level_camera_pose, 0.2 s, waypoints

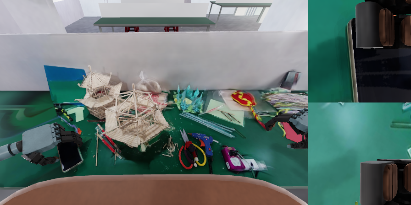R 544 469 274, 0 99 -14, 2 -14 -99, 77, tips -75 -63 116, -94 -151 119, -71 -165 115, -14 -81 61, 5 -92 53. L -397 549 251, -1 100 -3, 57 3 82, 77, tips -70 65 112, -91 158 115, -65 166 113, -12 82 61, 8 91 52. Base. Camera 600, 0 70 72, 100 0 0
R636617318500599486502486401077t500500500i500500500m500500500r500500500l500500500 L401637313499600497557503582077t500500500i500500500m500500500r500500500l500500500 B500500500

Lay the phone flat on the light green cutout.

R636617319501599486503486401080t500499499i501501500m500501500 L396637318498600497549504587055t499500500i500501500r500500501l500500501
